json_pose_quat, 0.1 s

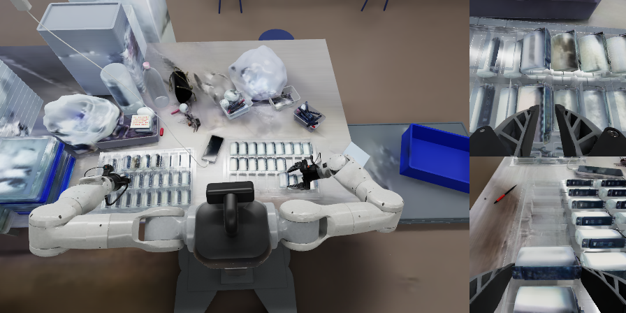R 303 -282 59, 4 76 -64, 100 -5 0, 72. L 320 517 95, 53 -7 -84, 1 -100 9, 18. Camera -164 -14 1232, 46 0 -89, -3 -100 -2
{"right": {"position": [0.303, -0.282, 0.059], "rotation": [0.290, -0.658, -0.624, -0.306], "gripper": 0.072}, "left": {"position": [0.320, 0.517, 0.095], "rotation": [0.041, 0.960, 0.019, 0.276], "gripper": 0.018}}

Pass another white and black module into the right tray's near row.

{"right": {"position": [0.304, -0.280, 0.044], "rotation": [0.291, -0.656, -0.625, -0.308], "gripper": 0.032}, "left": {"position": [0.321, 0.517, 0.084], "rotation": [0.039, 0.960, 0.021, 0.276], "gripper": 0.019}}
